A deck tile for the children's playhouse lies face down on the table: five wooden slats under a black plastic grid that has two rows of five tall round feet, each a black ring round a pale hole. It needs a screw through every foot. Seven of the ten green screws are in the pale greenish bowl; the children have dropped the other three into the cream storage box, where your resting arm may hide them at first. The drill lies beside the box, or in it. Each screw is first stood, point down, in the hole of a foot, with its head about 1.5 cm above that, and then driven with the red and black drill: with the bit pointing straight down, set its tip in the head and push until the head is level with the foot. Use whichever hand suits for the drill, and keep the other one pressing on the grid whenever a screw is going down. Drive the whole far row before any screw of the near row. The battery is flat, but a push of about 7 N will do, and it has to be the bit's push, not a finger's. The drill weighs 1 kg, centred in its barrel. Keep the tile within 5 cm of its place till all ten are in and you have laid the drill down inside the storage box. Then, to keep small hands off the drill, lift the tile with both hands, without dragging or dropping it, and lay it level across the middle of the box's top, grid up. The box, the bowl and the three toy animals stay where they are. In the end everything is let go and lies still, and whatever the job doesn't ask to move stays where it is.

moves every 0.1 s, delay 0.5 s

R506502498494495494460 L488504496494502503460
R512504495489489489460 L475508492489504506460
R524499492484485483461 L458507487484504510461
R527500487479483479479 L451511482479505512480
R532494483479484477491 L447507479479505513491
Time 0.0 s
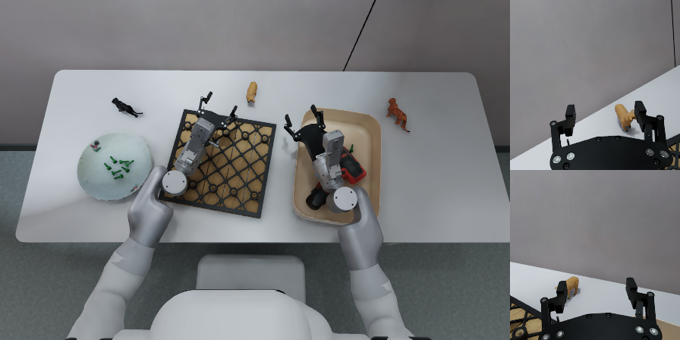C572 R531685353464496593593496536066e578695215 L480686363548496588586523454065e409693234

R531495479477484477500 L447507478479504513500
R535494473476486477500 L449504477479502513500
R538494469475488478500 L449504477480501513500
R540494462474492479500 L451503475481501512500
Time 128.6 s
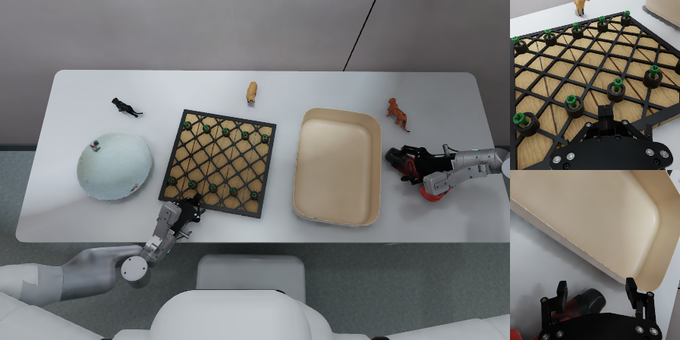C572 R610699315452585524457454578071e622629225 L460717304550531581585500447000e369644242

R547510490505499487500
R536518494504499489500
R517513496501499495500
R505504498
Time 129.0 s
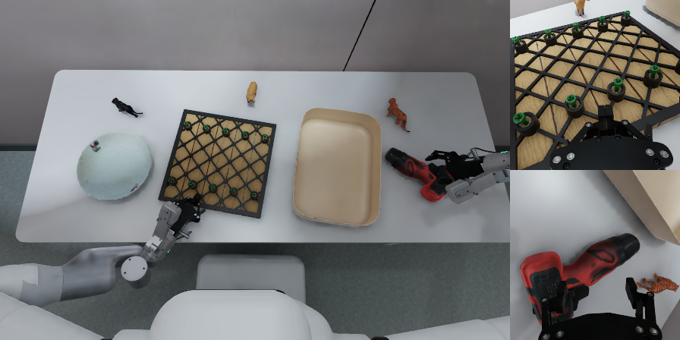C572 R632701312473593525446464576071e622629224 L460717304550531581585500447000e369644242

hold
hold
hold
hold
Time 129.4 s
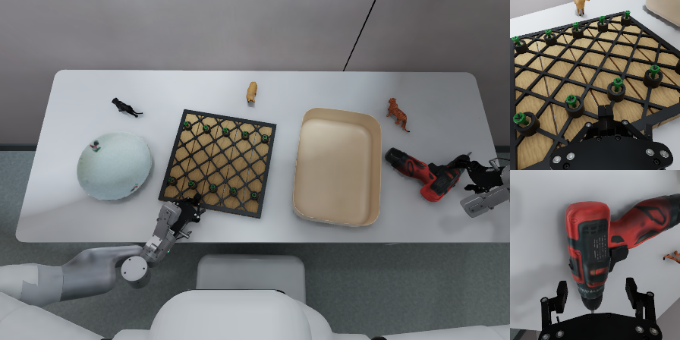C572 R647706308487595529439470573071e622629220 L460717304550531581585500447000e369644242

R499505501
R499510503501501499500
R498517504
R496519504
R497517504
R500512502
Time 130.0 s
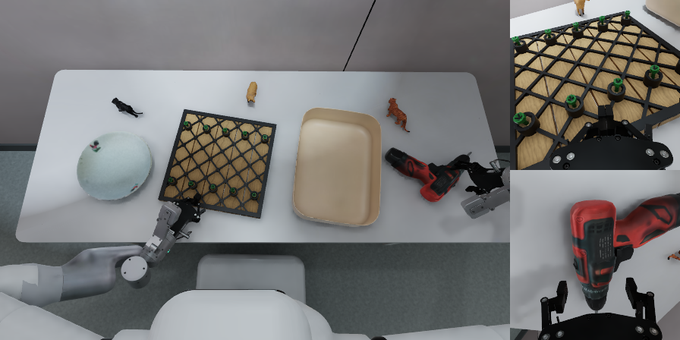C572 R647706309487595529439469573071e622629221 L460717304550531581585500447000e369644242

R500510502
R500509502
R500508502
R500508501
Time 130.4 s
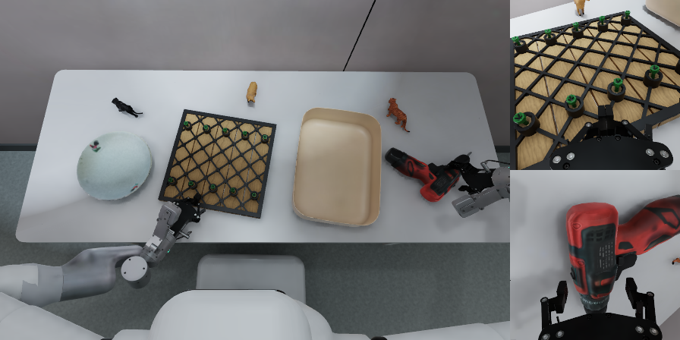C572 R646713311488595530439469573071e622630223 L460717304550531581585500447000e369644242

R500507501
R500506501
R500506502
R500504501500500500460
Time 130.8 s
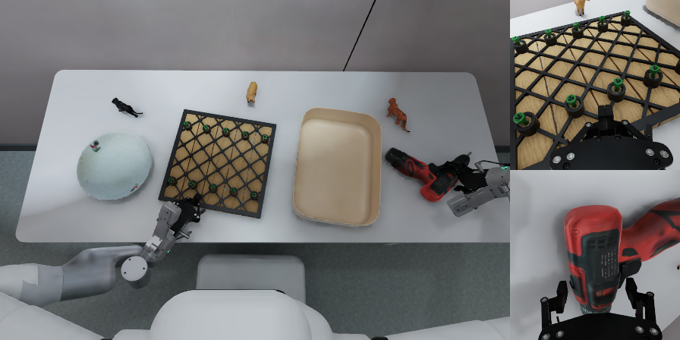C572 R646716312488595530439469573071e622631224 L460717304550531581585500447000e369644242

R501502500500500500460
R501501500500500500460
R500500500500500500460
R500500500500500499460
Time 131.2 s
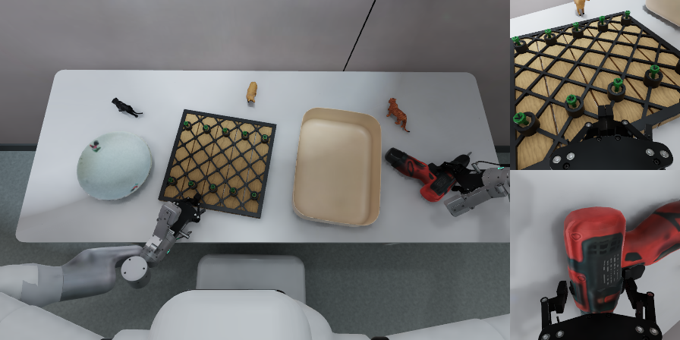C572 R646718312488595530439469573065e622631225 L460717304550531581585500447000e369644242

R500500500500500499460
R500500500
hold
hold
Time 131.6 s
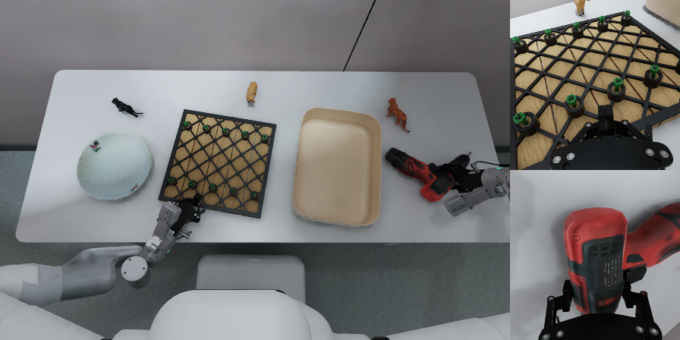C572 R646719312487595530439469573058e622631226 L460717304550531581585500447000e369644242

hold
L501503500
L501508500
L502511499
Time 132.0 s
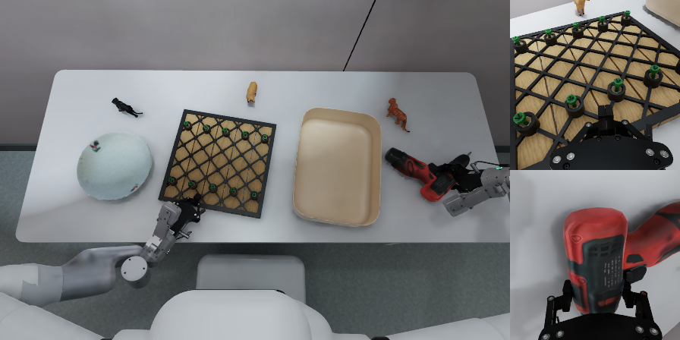C572 R646719312488595530439469573058e622631226 L460717304550531581585500447000e370644242

R500500500 L502510499
L502510499
R500500500 L502510499
L501510499
R500500500 L500510498
R500501500 L498510497
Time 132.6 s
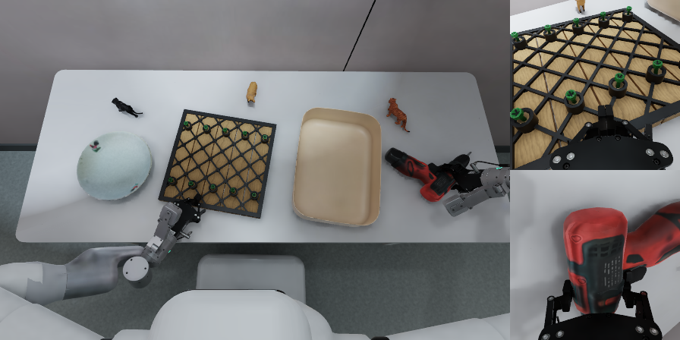C572 R646719312488595530439469573058e622631226 L460721304550531581585500447000e371646243

L498508496
R500500500 L498508496
L497507496
L497505496
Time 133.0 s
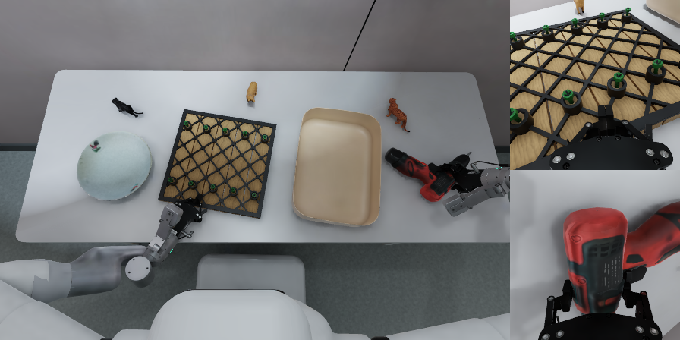C572 R646719312488595530439469573058e622631226 L461721305551529581585500447000e372647245

L498505496
L498505497
L499506497
L499506497
L499506497
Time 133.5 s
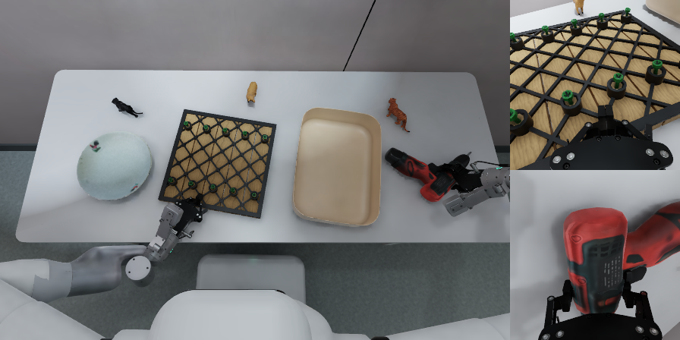C572 R646719312488595530439469573058e622631226 L461721305551529581585500447000e372647245

L499506497
L499506497
L499506497
L499506497
R500492500 L499506497
R500483500 L499506497
R498469507501504505490 L499506497
R494458517503507509490 L499506497
R478456528504510515490 L499506497
R463459532503512521490 L499506497
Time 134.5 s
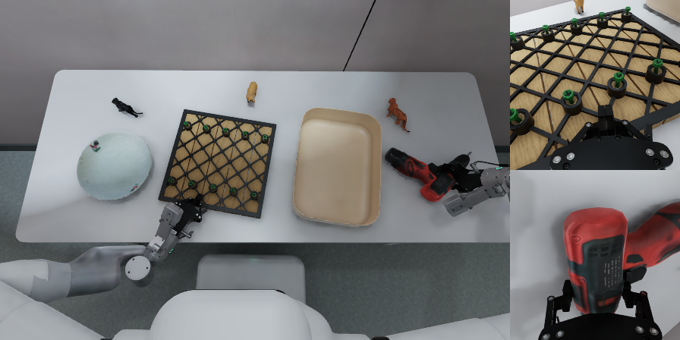C572 R646718311489595528439472574058e622631226 L461721305551529581585500447000e371647244

R451465530503508521490 L499506497
R447470523503505519490 L499505497
R442473516501504518490 L499505497
R440472515501503518490 L499505497
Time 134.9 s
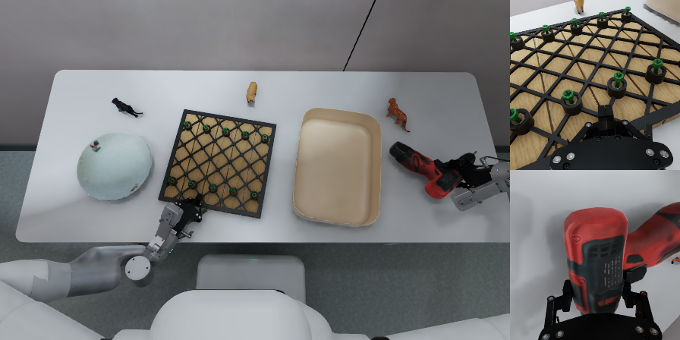C572 R642707314480594528450466580058e621630227 L461721305551529581585500447000e371647244

R441470513501502518490 L499505497
R442468511501502518490 L499505497
R442465512502501517490 L499505497
R442464513502501517490 L499505497
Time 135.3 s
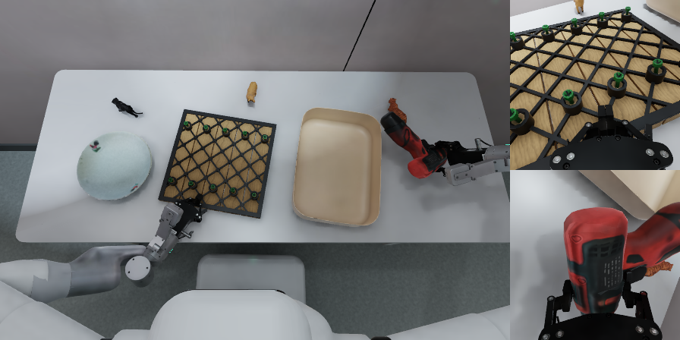C572 R621698323458585531471455584058e621629230 L461721305551529581585500447000e371647244

R442463515502501517490 L499505497
R441463517502501517490 L499505497
R440466517501501517490 L499505497
R440469517500501518490 L499505497
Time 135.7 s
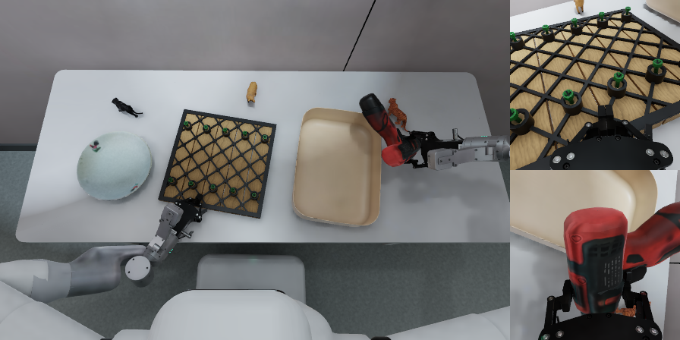C572 R595688327438572531487451586058e621629230 L461721305551529581585500447000e371647244

R439473516498501518490 L499505497
R439474516497502519490 L499505497
R439476515496502519490e492513518 L499505497
R439478515495503519490e491516519 L499505497
